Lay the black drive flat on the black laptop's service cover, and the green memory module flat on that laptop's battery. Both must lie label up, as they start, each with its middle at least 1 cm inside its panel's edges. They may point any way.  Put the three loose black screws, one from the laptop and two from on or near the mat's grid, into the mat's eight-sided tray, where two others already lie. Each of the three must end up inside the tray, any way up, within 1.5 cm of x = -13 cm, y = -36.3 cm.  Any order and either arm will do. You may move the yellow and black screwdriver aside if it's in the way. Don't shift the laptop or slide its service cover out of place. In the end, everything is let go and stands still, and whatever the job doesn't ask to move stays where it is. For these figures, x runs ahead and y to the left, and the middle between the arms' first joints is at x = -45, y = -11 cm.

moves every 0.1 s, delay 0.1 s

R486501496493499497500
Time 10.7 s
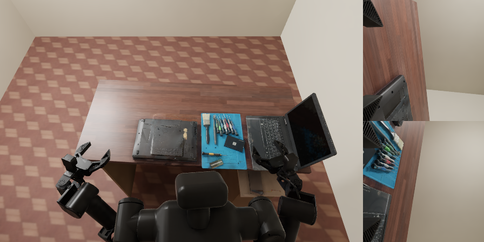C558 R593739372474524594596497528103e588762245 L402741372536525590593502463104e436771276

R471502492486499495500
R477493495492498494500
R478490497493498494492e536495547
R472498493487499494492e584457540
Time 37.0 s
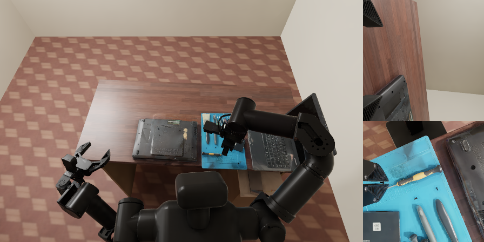C558 R553759364501600501541499591003e606659327 L402741372536525590593502463104e436771276

R520502490500499501497
R528503488500497501497
R533504485499497501497e529504474
R518502490e514495482
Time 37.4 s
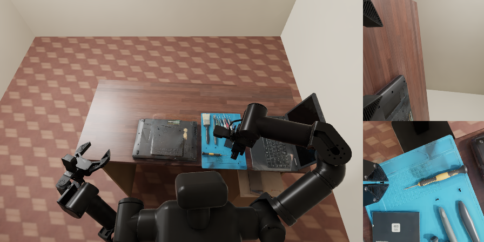C558 R564760359500600500538500592003e616662321 L402741372536525590593502463104e436771276

R516505492
R518508493501499500497
R518510490
R514507492499499500497
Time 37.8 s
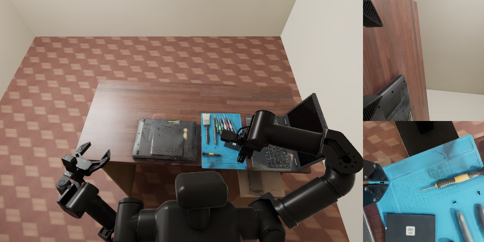C558 R571763356500600501537499593003e622663314 L402741372536525590593502463104e436771276

R508504495e504498492
R504506497e500495496
R503508498
R503508499
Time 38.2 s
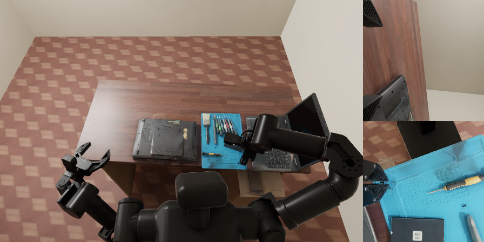C558 R574765354500600500536500593003e625664312 L402741372536525590593502463104e436771276

R502508499
R501508498
R501507498
R501507498
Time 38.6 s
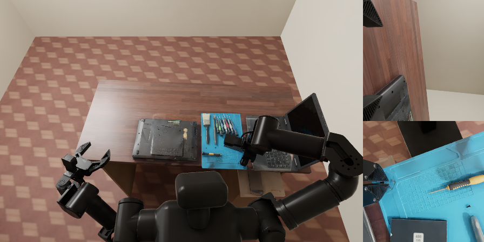C558 R575768354500600500536500593003e625665312 L402741372536525590593502463104e436771276

R501506498
R501504498500500500514e499496498
R500501499500500500509e499495498
R501500500500499500506
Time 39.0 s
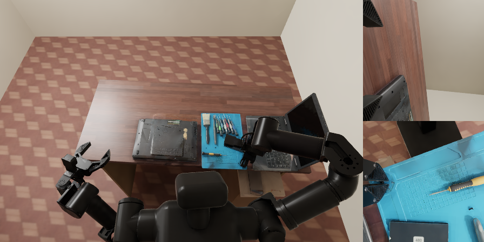C558 R575770353500600500536500593007e625665312 L402741372536525590593502463104e436771276

hold
hold
hold
hold
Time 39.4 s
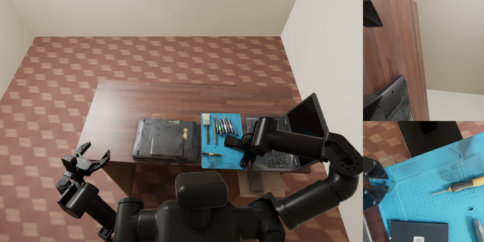C558 R575770353500600500535500594010e625665312 L402741372536525590593502463104e436771276

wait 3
R499488507501501501509
R498477515501501502509
R498481530503501504530
R497491536503501505526
R498498527501501504518
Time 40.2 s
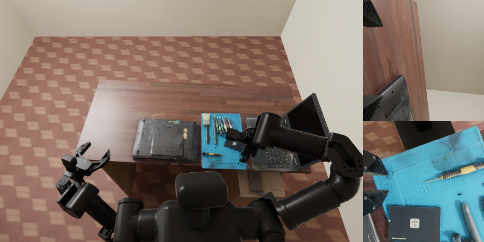C558 R574764361496600502536499593030e625663311 L402741372536525590593502463104e436771276

R499502525501501503530
R498503526501501503525
R499503523501501503518
R500503517500501502507
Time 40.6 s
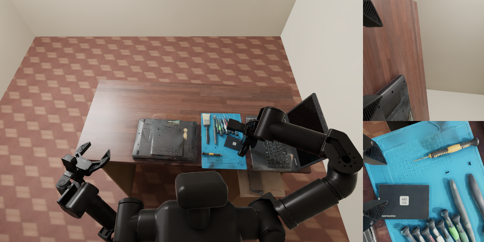C558 R574764372490599505537499593061e624664313 L402741372536525590593502463104e436771276

R500504513500501502519
R499505512500500501518
R500505509500500501513
R500504507500501501505
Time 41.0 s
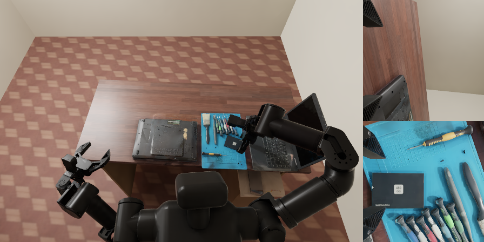C558 R573765378488599505537500593079e623665316 L402741372536525590593502463104e436771276

R500503506
R499503507
R499503507501500501500
R499502507
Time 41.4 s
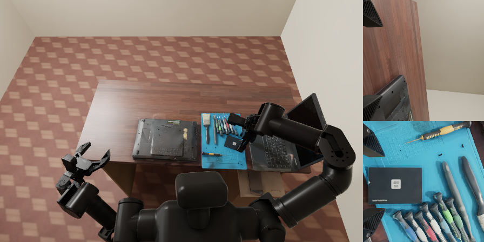C558 R573766380487599506538500592082e622666317 L402741372536525590593502463104e436771276

R500502505
R500501502
hold
hold
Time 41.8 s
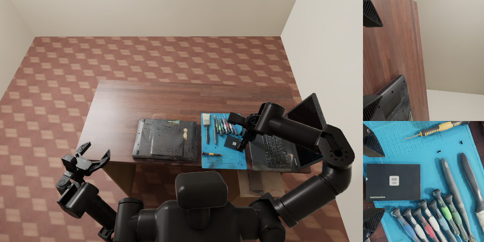C558 R573767382486599506538500592082e622667318 L402741372536525590593502463104e436771276

hold
R499506500
R498513500
R499515499
R500514499
R501509500500501500460
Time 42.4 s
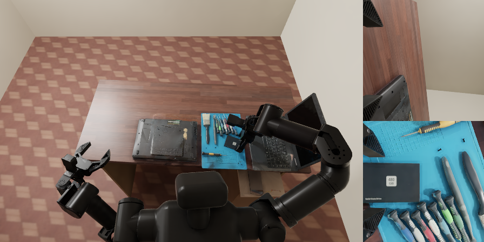C558 R573771382486599507538499593082e622668319 L402741372536525590593502463104e436771276

R501504500499501500460
R501501500500500500460
R500501500500500500460
R500501499500500500460
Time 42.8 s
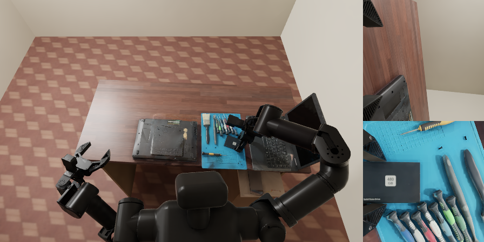C558 R573772382486599507538499592069e622669319 L402741372536525590593502463104e436771276

R500501499500500500460
R500485499
R500469499
R500474503
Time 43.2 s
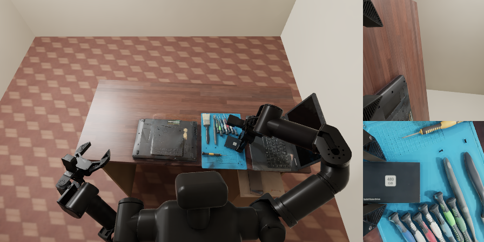C558 R573769381486599505538500592069e622668319 L402741372536525590593502463104e436771276

R499489504
hold
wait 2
R487493500
R473486500
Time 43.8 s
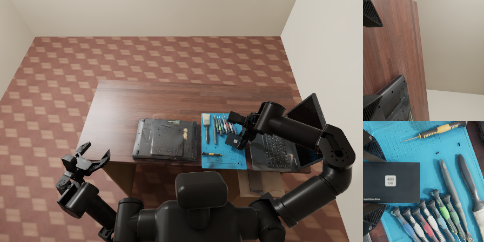C558 R572764381486599506539500592069e621665318 L402741372536525590593502463104e436771276

R469484502
R469487502501498500490
R467490501500497500490
R467492501500497500490
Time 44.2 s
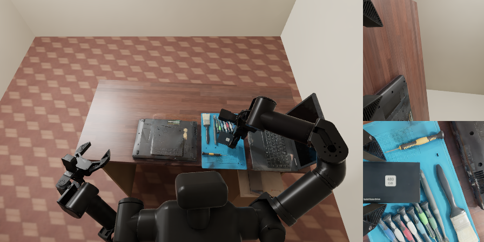C558 R560759382485599506538500593069e614661322 L402741372536525590593502463104e436771276

R466495502500496500490
R464498501500495499490
R463499500501495500490
R463499500501495500490
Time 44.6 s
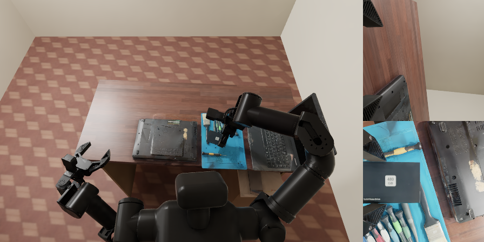C558 R546757382485599505532500595069e605658328 L402741372536525590593502463104e436771276

R463499501500495500490
R462500501500495500490
R462500500500495500490
R462500500500495500490
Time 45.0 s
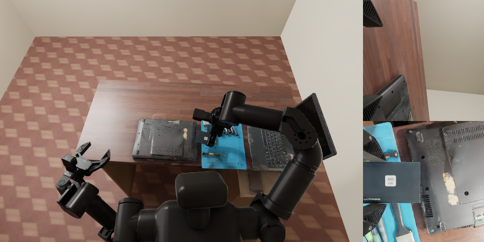C558 R531757383485599504526500597069e594657334 L402741372536525590593502463104e436771276

R462500500500495500490e473505512
R462500499500494500490e473506511
R461500498500494501490
R462500499500495500490
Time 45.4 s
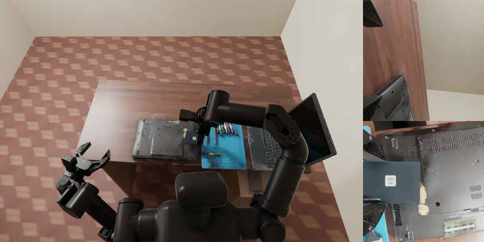C558 R516757383485599503519500598069e583658338 L402741372536525590593502463104e436771276

R462500500500495500490
R462500499500495500490
R462500499500495501490e472512507
R465502500500495501490e475515507
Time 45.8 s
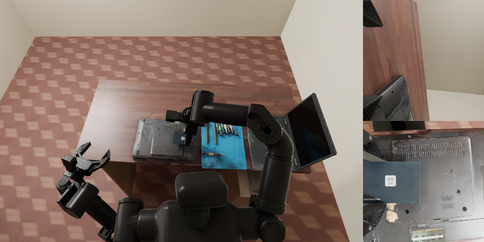C558 R502757384485599502512500599069e570660341 L402741372536525590593502463104e436771276

R469505498500496501490
R476505498
R481503499500498500490
R487502500e491511504
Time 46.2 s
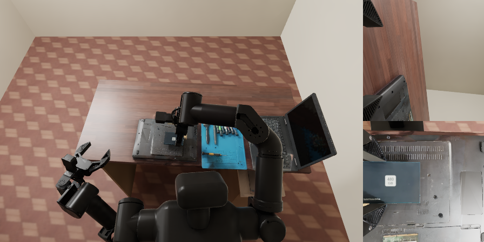C558 R491758384484599502507500600069e562664343 L402741372536525590593502463104e436771276

R492505500e496514506
R493508497
R495508499500499500490
R495507500
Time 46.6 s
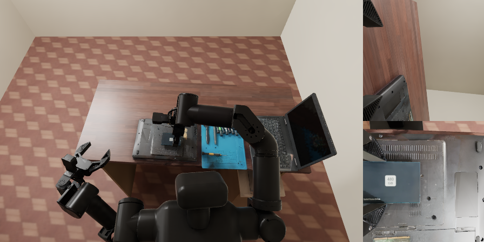C558 R488760384484599502506499600069e560668345 L402741372536525590593502463104e436771276

R496506500e499512505
R497507500e500514505
R494506497
R497504500
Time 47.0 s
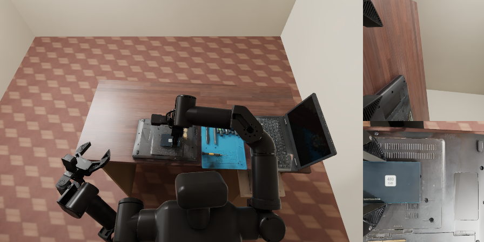C558 R486762384485599502506499600069e559671346 L402741372536525590593502463104e436771276

R498502500500499500514
R499501500500499500511
R499501500500500500509
hold
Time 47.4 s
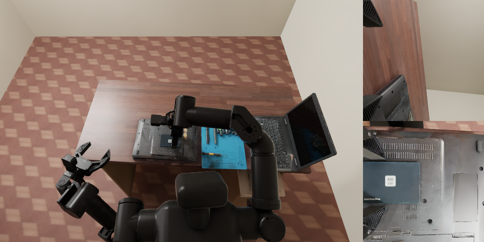C558 R486763384485599501505500600077e559672346 L402741372536525590593502463104e436771276

hold
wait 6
R508492499500494500495
R515483498500488499495
R522485500501485498488
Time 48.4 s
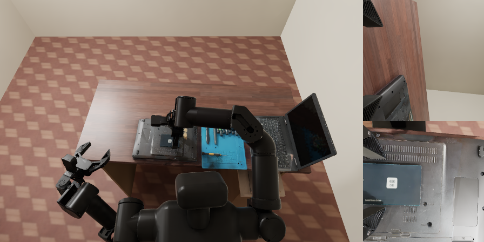C558 R487762383485599500499500600077e561671346 L402741372536525590593502463104e436771276

R524491500501483498490
R526497498501482497486e526496499
R526498498501482497490e527499500
R523500495500482498486
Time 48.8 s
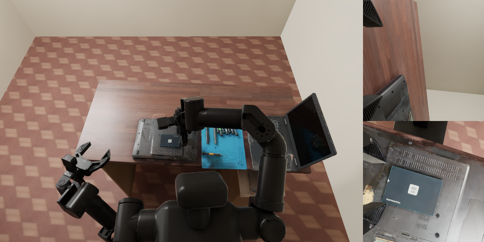C558 R497758383489599498474499596064e570666344 L402741372536525590593502463104e436771276

R525500496500482498490
R526499497501482498486
R527499498501482498490
R526500497501482498486
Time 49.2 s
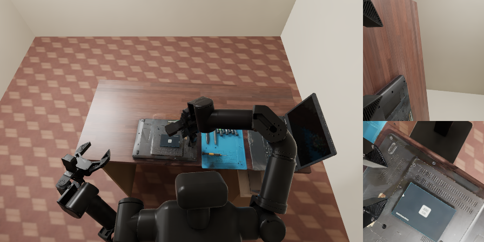C558 R506758381493600496448500586049e579665343 L402741372536525590593502463104e436771276

R526500498501482498490
R526499497501482498486e525503495
R526499498502483499490e525503495
R524501496501483499486
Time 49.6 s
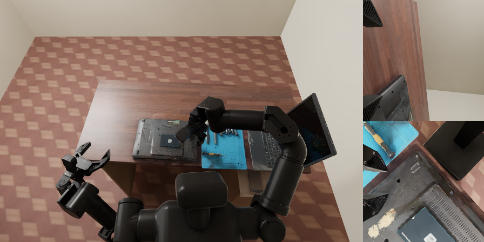C558 R516758379497600497427500569034e588665341 L402741372536525590593502463104e436771276

R525501496502482498490
R523502498502483499486
R520503498501486499489
R517503498501490499493
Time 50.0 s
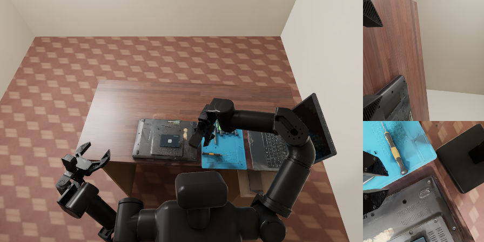C558 R525759378499600499412500548019e595666338 L402741372536525590593502463104e436771276

R511506498501493500493
R507507499500496500495
R505507499500497500500
R504506500
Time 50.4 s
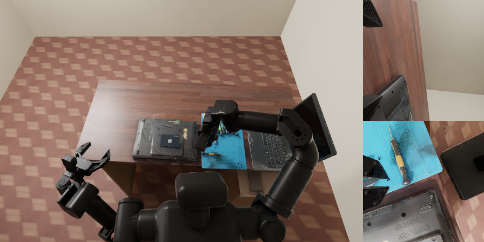C558 R529762377499600500408500540011e598667337 L402741372536525590593502463104e436771276

R504506499500498500500
R504506499500497500500
R504506499500497500500
R503504499
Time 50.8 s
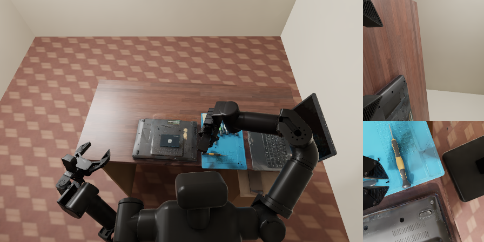C558 R530764377499600500407499536011e599668338 L402741372536525590593502463104e436771276

R502502500
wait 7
R500502500
R500505500
R500507501
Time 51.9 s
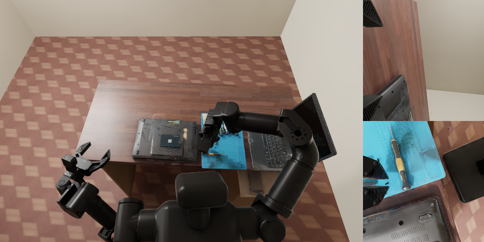C558 R531765377499600500406499535011e599669338 L402741372536525590593502463104e436771276

R500507501
R499506501
R499506501
R500507501
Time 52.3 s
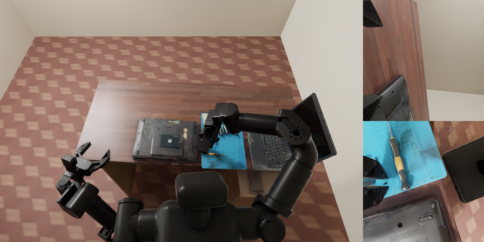C558 R531768378499600500406499535011e599670338 L402741372536525590593502463104e436771276

R500507501
R500507501
R499506501
R500505500
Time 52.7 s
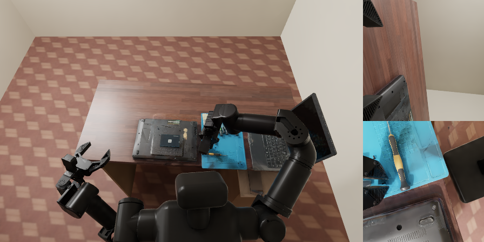C558 R531770378499600500406499535011e598671339 L402741372536525590593502463104e436771276

R500504500
R500503500
R500500500
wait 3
R500500500500500500489
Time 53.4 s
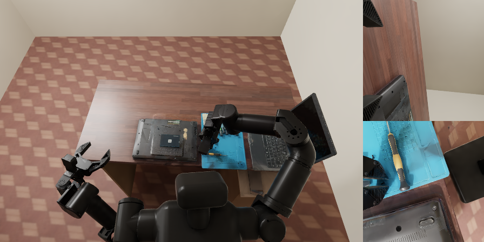C558 R531771378499600500407499535011e598671339 L402741372536525590593502463104e436771276

R500500500500500500488
R500500500500500500494
hold
hold
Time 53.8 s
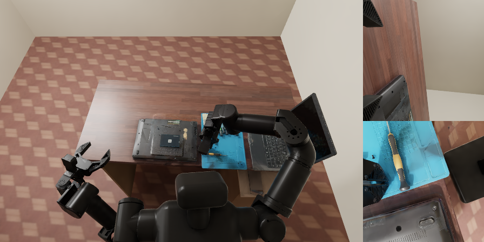C558 R531771378499600500407499535004e598671339 L402741372536525590593502463104e436771276

hold
R500487500
R500474500
R498479502
R498491502
hold
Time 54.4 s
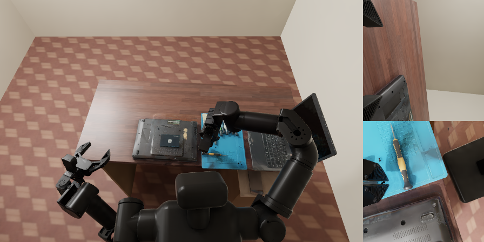C558 R531765378499600500407499536004e599669338 L402741372536525590593502463104e436771276

hold
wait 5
R514497494500501500496
R527495487500503500496
R529496489500504500496
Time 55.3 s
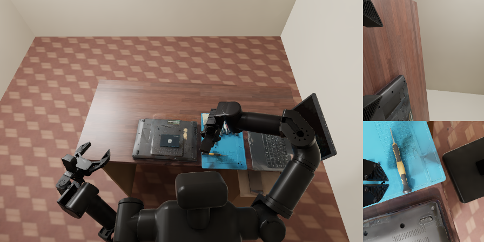C558 R534764376499600500407499536004e602668336 L402741372536525590593502463104e436771276

R529497488500506500496
R532498487500508499496
R531499487500508499496
R530500487501509500496
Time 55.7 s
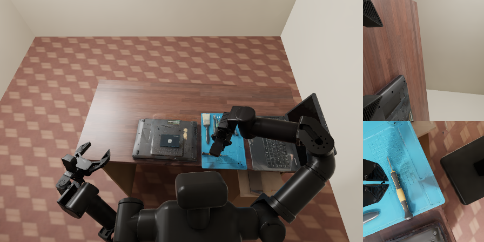C558 R546763370499600500411500545004e613668327 L402741372536525590593502463104e436771276

R532500485500510500496
R531500485500510500496
R531501487500510500496
R532501486500510500496
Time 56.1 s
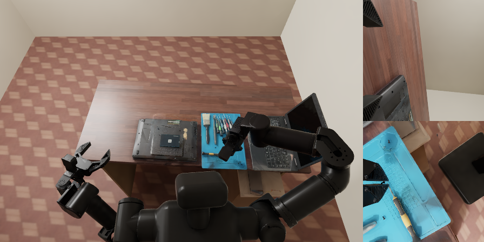C558 R558763364500600500417500557004e624670317 L402741372536525590593502463104e436771276

R530501487500510500496
R525503488500508500496
R521505490500507500496
R517506492500506500496
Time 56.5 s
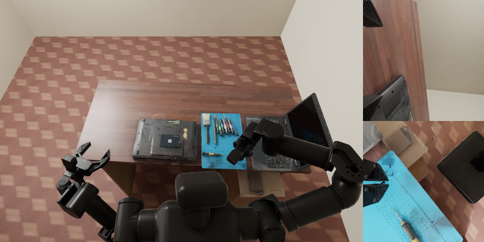C558 R569763359500600500425500566004e633676306 L402741372536525590593502463104e436771276

R514505493500505501496
R509503496
R504506498
R503508499
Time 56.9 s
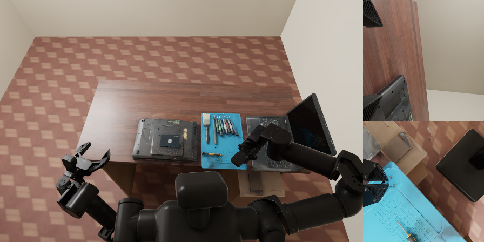C558 R574765357499600500429499570004e637681300 L402741372536525590593502463104e436771276

R503509498500501499496
R502508498
R502508498
R503508498499501500496
